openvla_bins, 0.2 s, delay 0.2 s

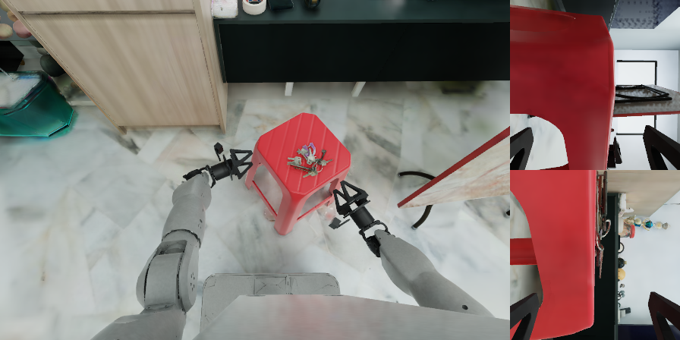R 292 64 866, -50 -79 36, -1 -41 -91, 89. L -21 -41 938, 91 -39 18, 1 -39 -92, 89. Base. Camera 817, 0 -40 -91

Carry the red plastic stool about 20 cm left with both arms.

128 128 131 129 128 128 253 130 133 127 128 127 130 252 128 128 128
